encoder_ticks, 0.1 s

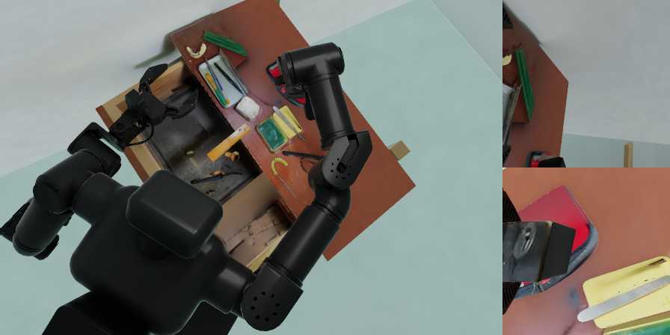R joints -84 -8 86 -51 98 -75 3, 546 -20 227, 17 17 -97, -71 71 0, 54. L joints 47 14 10 -142 14 16 -3, 376 238 297, 95 -14 -28, -14 -99 -1, 108. Camera 159 -119 1539, 7 5 -100, 52 -85 0
1094,1952,3026,1463,3160,1191,2087,54,2583,2209,2160,429,2210,2229,2013,108

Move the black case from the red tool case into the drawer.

1091,1954,3030,1468,3165,1193,2076,13,2583,2209,2160,429,2210,2229,2013,108
